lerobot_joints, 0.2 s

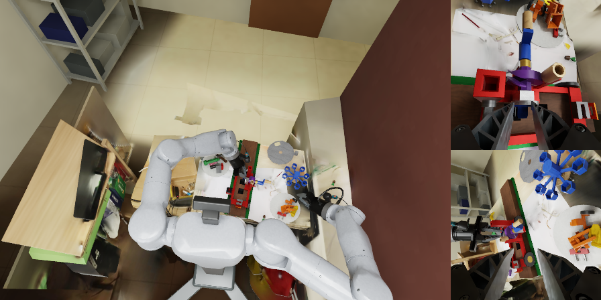R joints -25 33 -8 -116 131 42 14, 257 -366 218, 52 54 -67, -34 -59 -74, 27. L joints 5 -85 30 -60 -71 24 -52, 384 -113 99, -30 -48 -83, -95 8 30, 20. Camera -155 -47 1355, 48 3 -88, 10 -99 2
{"right_j1.pos": -24.8, "right_j2.pos": 33.5, "right_j3.pos": -8.2, "right_j4.pos": -116.0, "right_j5.pos": 130.8, "right_j6.pos": 42.4, "right_j7.pos": 14.3, "right_grip.pos": 33, "left_j1.pos": 5.0, "left_j2.pos": -84.5, "left_j3.pos": 30.4, "left_j4.pos": -59.6, "left_j5.pos": -70.6, "left_j6.pos": 24.4, "left_j7.pos": -51.6, "left_grip.pos": 24}

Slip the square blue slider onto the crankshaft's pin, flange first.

{"right_j1.pos": -24.8, "right_j2.pos": 33.5, "right_j3.pos": -8.2, "right_j4.pos": -116.0, "right_j5.pos": 130.8, "right_j6.pos": 42.4, "right_j7.pos": 14.3, "right_grip.pos": 33, "left_j1.pos": 5.0, "left_j2.pos": -84.5, "left_j3.pos": 30.4, "left_j4.pos": -59.6, "left_j5.pos": -70.6, "left_j6.pos": 24.4, "left_j7.pos": -51.7, "left_grip.pos": 32}
